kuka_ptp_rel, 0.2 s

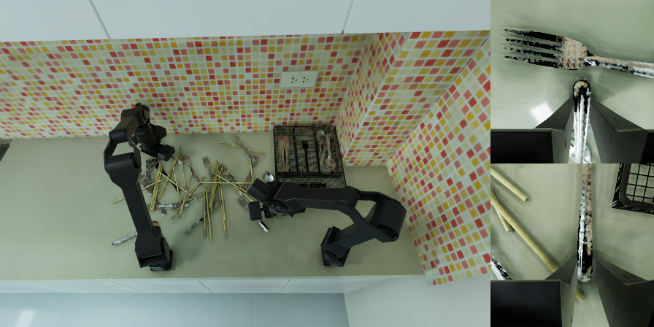R joints 57 81 36 -34 13 48, 165 -103 15, 30 2 -95, 13 -99 2, 12. L joints 11 129 99 -61 0 39, 414 362 12, -2 -1 -100, -46 -89 2, 11. Camera -192 -15 896, 54 1 -84, -2 -100 -3

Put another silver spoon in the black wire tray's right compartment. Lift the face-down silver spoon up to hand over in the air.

R: PTP_REL {A1 0.31, A2 -1.51, A3 4.32, A4 -6.34, A5 0.32, A6 0.20}
R: GRIP(0.0)
L: GRIP(2.8)
